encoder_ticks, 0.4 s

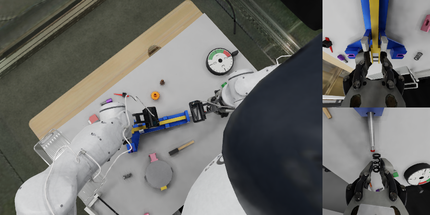R joints -69 -37 23 -106 -60 -5 55, 220 -188 35, 9 16 -98, 90 -43 1, 19. L joints 15 -76 35 -70 51 -31 -32, 352 113 32, 0 -1 -100, -91 43 0, 25. Camera 189 84 1082, 14 -12 -98, -63 -78 0
1262,1628,2309,838,1365,1994,2676,19,2215,1183,2446,1255,2629,1694,1685,25

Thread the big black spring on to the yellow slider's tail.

1257,1623,2302,842,1359,1994,2673,0,2215,1183,2446,1255,2629,1694,1685,0
